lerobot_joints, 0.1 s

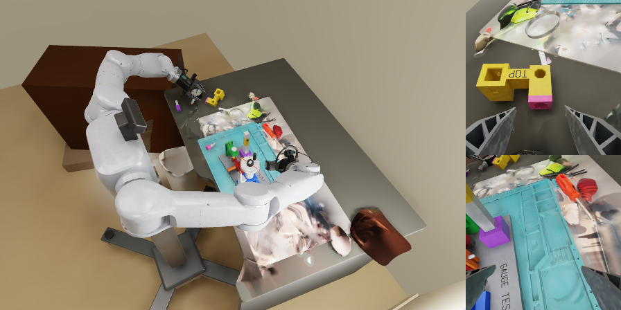R joints -9 -67 -31 -42 83 4 59, 538 -41 85, 3 76 -65, 94 -24 -24, 81. L joints 39 -15 0 -47 -51 -36 -46, 425 516 45, 60 -45 -66, -78 -51 -36, 47. Camera 68 -577 1118, 26 51 -82, 89 -45 0
{"right_j1.pos": -9.2, "right_j2.pos": -67.4, "right_j3.pos": -31.2, "right_j4.pos": -41.8, "right_j5.pos": 82.5, "right_j6.pos": 4.3, "right_j7.pos": 58.7, "right_grip.pos": 99, "left_j1.pos": 39.1, "left_j2.pos": -15.4, "left_j3.pos": -0.2, "left_j4.pos": -46.6, "left_j5.pos": -50.7, "left_j6.pos": -36.2, "left_j7.pos": -45.8, "left_grip.pos": 57}

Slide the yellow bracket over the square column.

{"right_j1.pos": -9.2, "right_j2.pos": -67.4, "right_j3.pos": -31.2, "right_j4.pos": -41.8, "right_j5.pos": 82.5, "right_j6.pos": 4.3, "right_j7.pos": 58.7, "right_grip.pos": 100, "left_j1.pos": 39.1, "left_j2.pos": -15.7, "left_j3.pos": -0.2, "left_j4.pos": -46.2, "left_j5.pos": -50.8, "left_j6.pos": -36.3, "left_j7.pos": -45.9, "left_grip.pos": 58}
